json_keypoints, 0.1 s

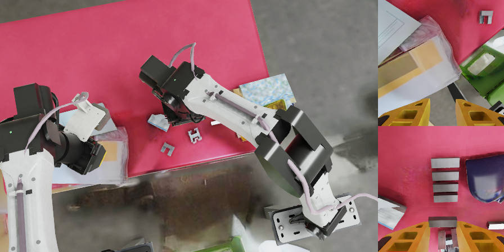R 316 -7 39, -2 -2 -100, 0 -100 2, 24. L 261 213 155, 0 -25 -97, -64 -74 20, 22. Camera 111 36 959, 19 -5 -98, -23 -97 0
{"right": {"points": [318.0, -5.2, 159.3, 316.1, 14.4, 39.0, 315.9, -29.1, 39.8]}, "left": {"points": [261.1, 243.2, 270.8, 247.2, 197.3, 158.9, 273.8, 228.1, 150.6]}}

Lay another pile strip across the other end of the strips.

{"right": {"points": [297.6, 15.6, 211.1, 307.6, 37.8, 92.1, 297.3, 1.6, 90.5]}, "left": {"points": [261.1, 243.2, 270.8, 247.1, 197.1, 158.9, 274.1, 228.3, 150.5]}}
